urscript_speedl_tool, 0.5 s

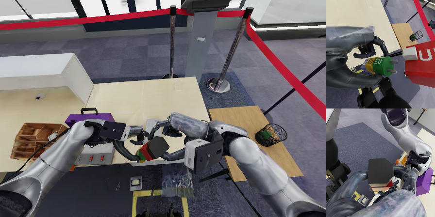R -24 304 99, -80 49 -36, -55 -35 76, 42, tips 72 93 130, 61 146 131, 38 110 68, 21 117 74, -1 120 70. L -76 410 112, 57 36 -74, -71 -23 -66, 42, tips 54 -93 137, 44 -152 138, 17 -116 74, -1 -125 83, -22 -128 77. Camera 638, -3 82 58, 100 3 0

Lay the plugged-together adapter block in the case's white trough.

speedl(in_tool([-0.001, 0.001, 0.001, 0.00, 0.01, -0.01]), a=5) # right
rq_move(187) # right
set_thumb([0.000, 0.000, 0.000]) # right
set_index([0.000, 0.000, 0.000]) # right
set_middle([0.000, 0.000, 0.000]) # right
set_ring([0.000, 0.000, 0.000]) # right
set_little([0.000, 0.000, 0.000]) # right
speedl(in_tool([0.005, 0.001, 0.000, -0.01, 0.01, -0.01]), a=5) # left
rq_move(185) # left
set_thumb([0.000, 0.000, 0.000]) # left
set_index([0.000, 0.000, 0.000]) # left
set_middle([0.000, 0.000, 0.000]) # left
set_ring([0.000, 0.000, 0.000]) # left
set_little([0.000, 0.000, 0.000]) # left
